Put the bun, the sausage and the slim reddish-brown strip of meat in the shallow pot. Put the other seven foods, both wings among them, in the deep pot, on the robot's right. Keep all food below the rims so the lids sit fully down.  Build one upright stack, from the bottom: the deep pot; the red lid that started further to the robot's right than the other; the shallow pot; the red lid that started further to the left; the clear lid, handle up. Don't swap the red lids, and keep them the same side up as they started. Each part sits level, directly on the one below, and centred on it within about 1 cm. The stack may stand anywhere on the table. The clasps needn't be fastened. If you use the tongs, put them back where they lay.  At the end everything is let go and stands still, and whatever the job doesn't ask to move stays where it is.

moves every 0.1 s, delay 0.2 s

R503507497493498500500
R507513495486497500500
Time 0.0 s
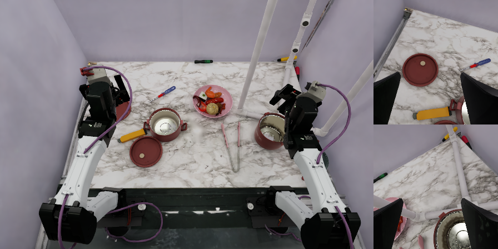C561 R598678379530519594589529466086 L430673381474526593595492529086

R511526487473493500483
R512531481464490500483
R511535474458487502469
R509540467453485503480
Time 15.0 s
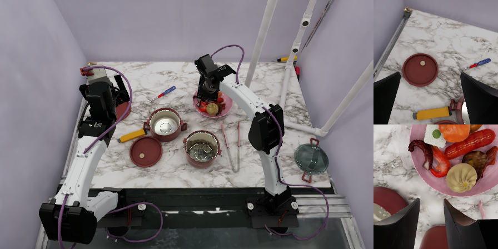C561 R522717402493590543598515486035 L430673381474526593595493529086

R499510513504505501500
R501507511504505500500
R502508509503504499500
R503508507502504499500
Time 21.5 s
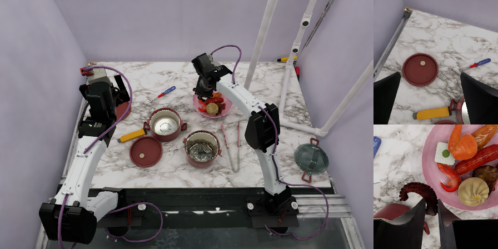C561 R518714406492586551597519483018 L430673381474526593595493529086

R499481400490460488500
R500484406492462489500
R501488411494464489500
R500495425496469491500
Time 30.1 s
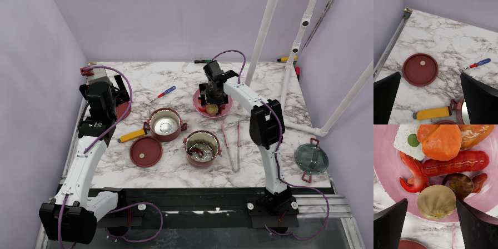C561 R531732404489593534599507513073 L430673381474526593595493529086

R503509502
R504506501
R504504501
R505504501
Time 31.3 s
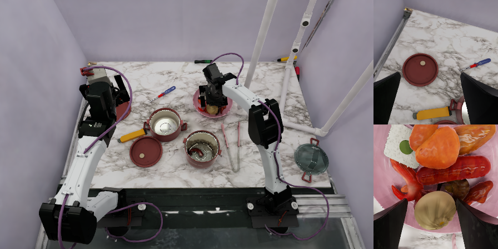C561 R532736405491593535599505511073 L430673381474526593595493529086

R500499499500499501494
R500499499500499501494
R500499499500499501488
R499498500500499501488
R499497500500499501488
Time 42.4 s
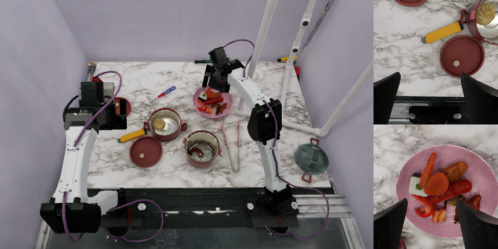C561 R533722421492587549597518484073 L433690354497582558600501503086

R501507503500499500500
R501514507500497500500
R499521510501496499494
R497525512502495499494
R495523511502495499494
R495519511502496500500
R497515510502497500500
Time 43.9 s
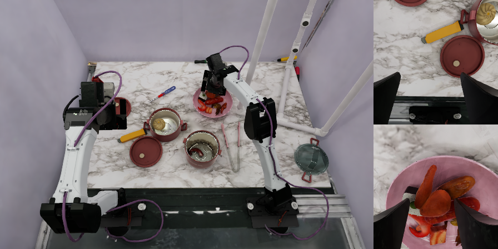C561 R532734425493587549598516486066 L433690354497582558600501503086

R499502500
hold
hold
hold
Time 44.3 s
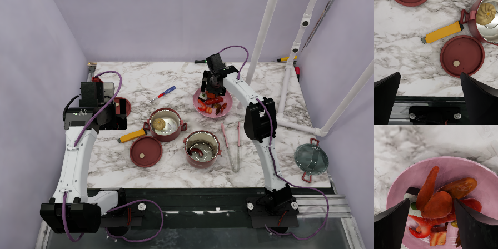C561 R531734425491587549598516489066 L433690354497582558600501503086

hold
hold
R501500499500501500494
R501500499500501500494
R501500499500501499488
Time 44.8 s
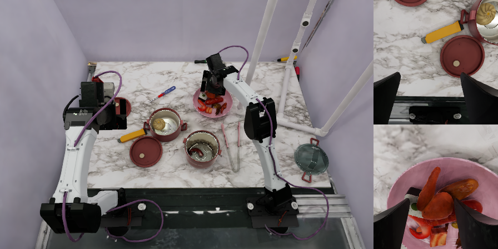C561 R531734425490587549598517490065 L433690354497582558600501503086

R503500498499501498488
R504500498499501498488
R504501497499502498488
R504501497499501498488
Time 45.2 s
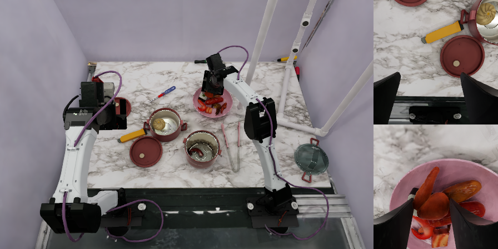C561 R530734426489586550598519490052 L433690354497582558600501503086

R504501497499501498494
R504501498499501498494
R504501497499501498494
R503501497499501498504
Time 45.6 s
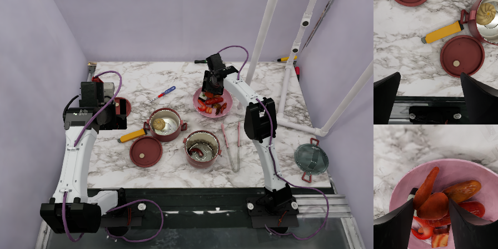C561 R530734426489586550598518490050 L433690354497582558600501503086

R503501497
R503501498
R503501498
R501501498
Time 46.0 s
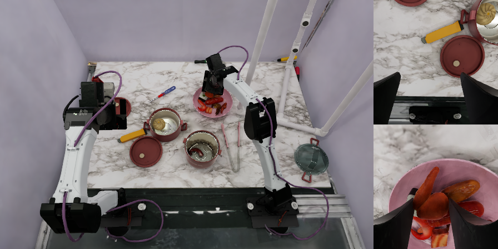C561 R531734426490586550598517490050 L433690354497582558600501503086

R500501498
R500501498
hold
hold
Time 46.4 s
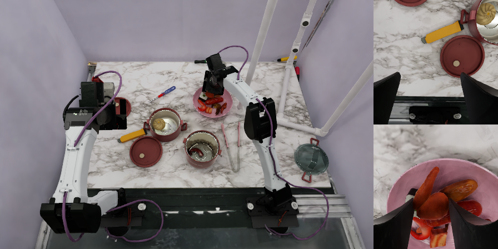C561 R531734426491586550598516489050 L433690354497582558600501503086

R497489499501499501500
R496478499503499502500
R496461497504498502500
R496445497506498503500
R492436481504494501500
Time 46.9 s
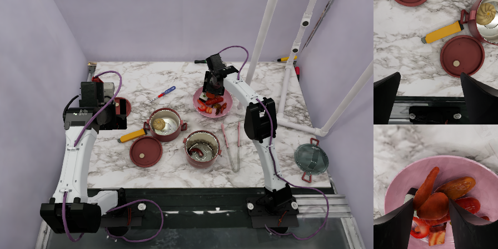C561 R532734424493587548598515488050 L433690354497582558600501503086

R487427468503490499500
R479425450502485497500
R474430436502481496500
R474442426500480495500
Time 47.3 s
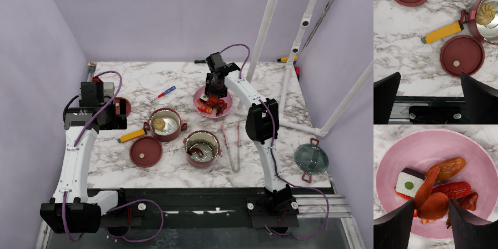C561 R534727415497591540599508491050 L433690354497582558600501503086

R478455422499480494500
R480464425499482494500
R482469425500483494500
R481473426501483495500
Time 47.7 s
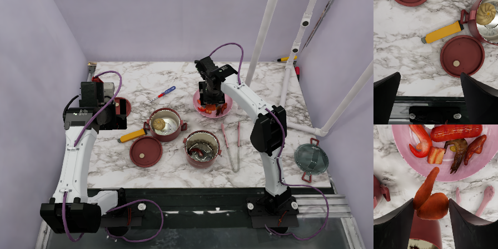C561 R528714389499594533599498510050 L433690354497582558600501503086

R481474426502483496500
R480481436504485499500
R479487445504487502500
R484499466504493504500
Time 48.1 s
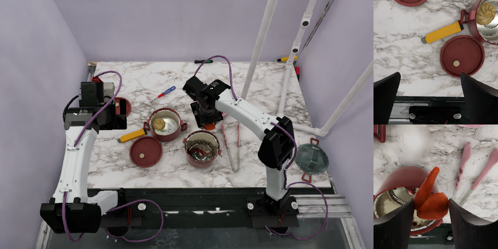C561 R524709362505596528594487531050 L433690354497582558600501503086

R487508482503497505500
R488505497504500507500
R484498507505502510500
R479490512507502512500
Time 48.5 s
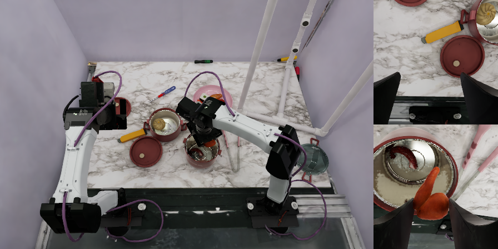C561 R524711347508596526589481542050 L433690354497582558600501503086

R478487513507502513500
R479487512507502512500
R480487512507502512500
R481488511506502511500
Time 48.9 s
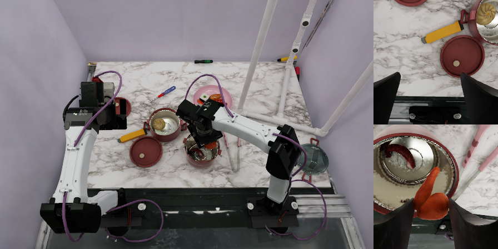C561 R525714347510596525588480542050 L433690354497582558600501503086

R484489509505501510500
R487492507503501507500
R491495504502500504500
R495498501
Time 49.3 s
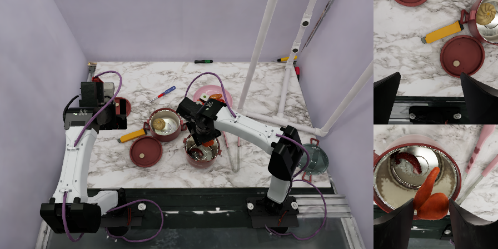C561 R522712349503596529590485540050 L433690354497582558600501503086

R498501499
R501503498
R501503498
R501503498
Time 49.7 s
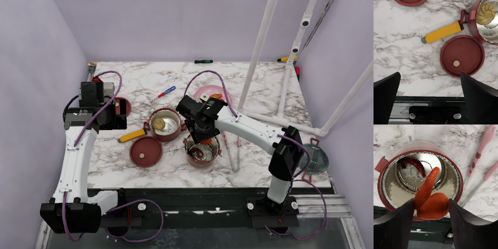C561 R520710350500595531591487539050 L433690354497582558600501503086

R501503498
R501503498
R501502498
R501502499
R502502499
R502502499
R500514498
R499525498501500500500
R497540499502500501500
R494546501504501503500
R490543505505501505500
R489539508505502506500
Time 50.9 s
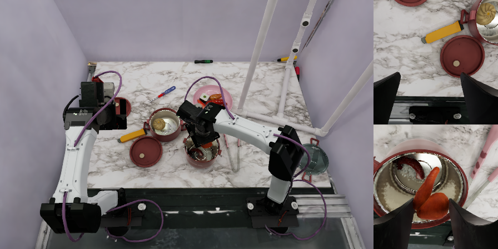C561 R521716349502595530591486539050 L433690354497582558600501503086

R492532507504501504500
R497529503502501501500
R499521502
R501516501
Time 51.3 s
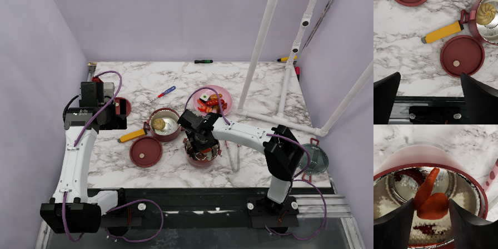C561 R520729348499595531591488539050 L433690354497582558600501503086

R501512501500501498514
R502510500500501498511
R502510500500501498509
R502510500
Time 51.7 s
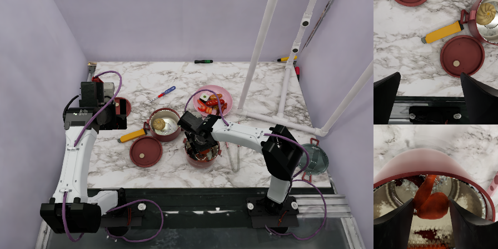C561 R520731349499595532592488539057 L433690354497582558600501503086

R503509500
R503507500
R502503500
hold
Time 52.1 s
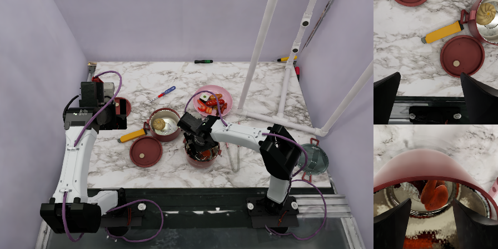C561 R520733349500595531592488538062 L433690354497582558600501503086

hold
hold
hold
hold
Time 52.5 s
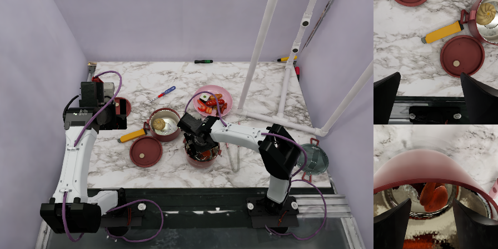C561 R520734349500595532592487538062 L433690354497582558600501503086

hold
R500486499
R501474498499499499500
R505455498499500498500
R507438499499501498500
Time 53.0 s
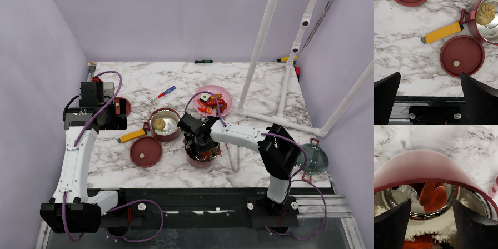C561 R521734349501595532592486538062 L433690354497582558600501503086

R507433503
R509434505501503499500
R509447523504508502500
R508461539506513504500
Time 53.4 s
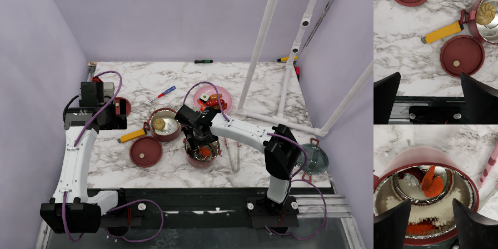C561 R519723350502595531591486538062 L433690354497582558600501503086

R509476562509519505500
R509488578511524505500
R508499584512525504500
R506501587513525505500
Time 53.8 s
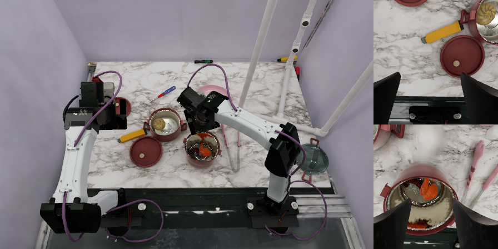C561 R519709363501592539596489525062 L433690354497582558600501503086

R505500589516525507500
R504498591519525508500
R506501589520524508500
R507503588521523507500
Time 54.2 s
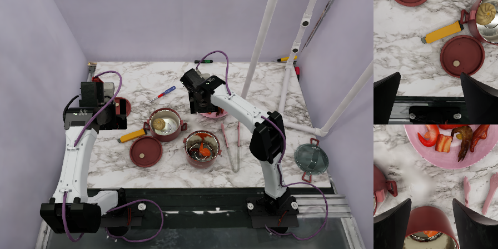C561 R521713384508589545599489503062 L433690354497582558600501503086

R506507576519519506500
R506509567517515506500
R504511545511509504500
R501511530508505503500
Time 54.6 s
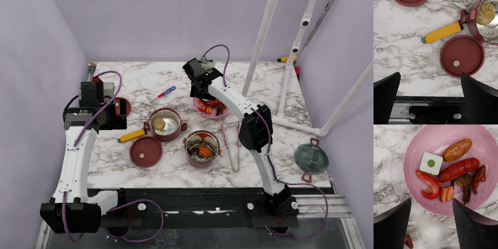C561 R523719410516580557597496478062 L433690354497582558600501503086

R500503519506503503500
R499495514505502503500
R501494511504502502500
R503495509503502501500
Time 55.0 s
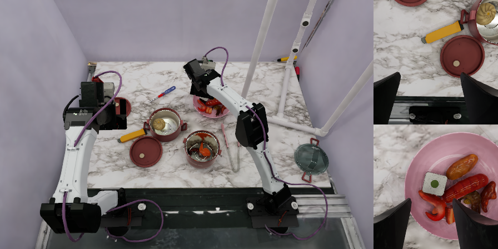C561 R523725417518578560596498474062 L433690354497582558600501503086

R503495509503501501500
R503495509503501501500
R503495509503501501500
R503495507
R502496505
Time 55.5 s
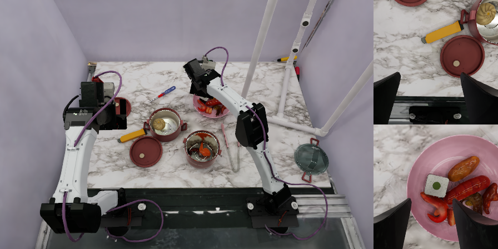C561 R523724418518577561596499473062 L433690354497582558600501503086

R500496503
R498498501
hold
hold
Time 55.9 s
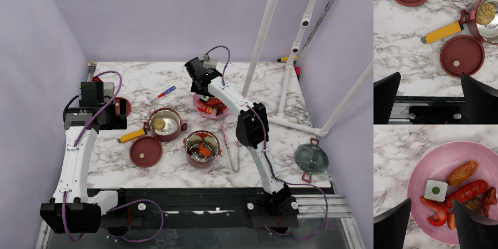C561 R524723420518576562596501472062 L433690354497582558600501503086

R500502498
R500501498
R500501498
R500501498
R500501498
hold
R500501498
R500499500497492499500
R500497501495484499500
R496494500492469498500
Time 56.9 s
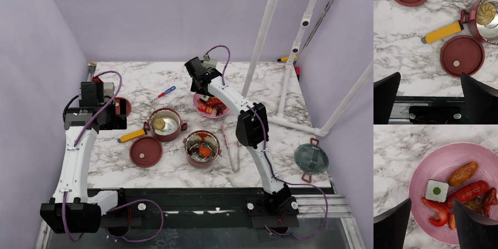C561 R523723420518576563596501472062 L433690354497582558600501503086

R493491500491457499500
R491487498491449499500
R489482496493444500500
R488477494496443501500
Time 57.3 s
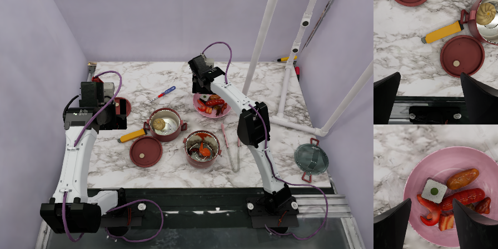C561 R524725421506581559600495496062 L433690354497582558600501503086

R487472493498444503500
R487469493501446505500
R488468493503447506500
R494475495504453508500
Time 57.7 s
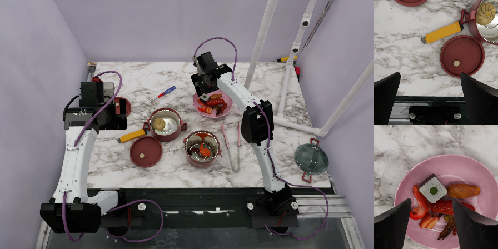C561 R524725420482586548590495543062 L433690354497582558600501503086

R500480496504458510500
R500492497502471509500
R499502495500482507500
R494503492498489506500
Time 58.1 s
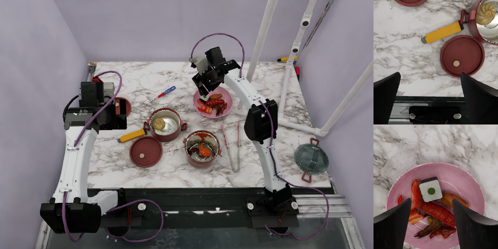C561 R524723422461584539567496575062 L433690354497582558600501503086

R490498492499492506500
R488489496500494507500
R488488496500495507500
R489489496500496506500
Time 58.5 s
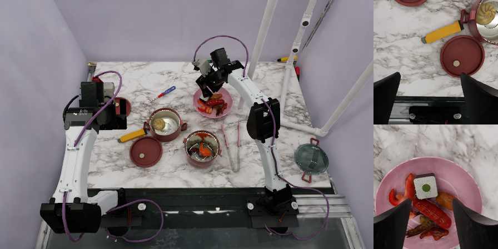C561 R527726422458584534560498580062 L433690354497582558600501503086

R489489496500496506500
R491489497500496506500
R493490498501497505500
R495490499501498503500
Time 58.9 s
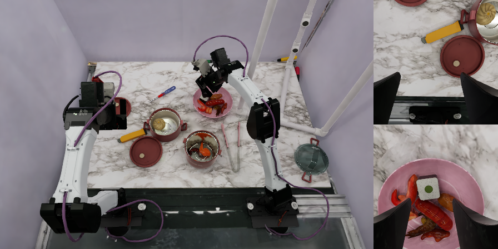C561 R526726421456583533559499581062 L433690354497582558600501503086

R497491500
R499492501
R500492501
R501492501
